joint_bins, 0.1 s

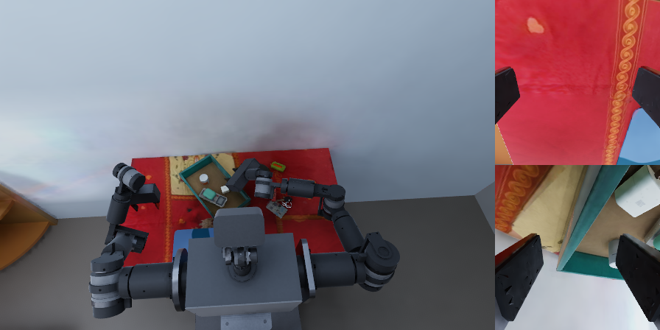R joints 164 -96 -1 68 51 -51 32, 514 40 82, 45 47 -76, -78 62 -8, 54. L joints -120 -77 111 -114 -32 136 -38, 372 416 91, -2 0 -100, 3 -100 0, 86. Camera -168 -16 1268, 53 -2 -85, -6 -100 -2

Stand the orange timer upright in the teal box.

127 132 141 131 131 105 115 154 128 128 128 128 128 128 128 255
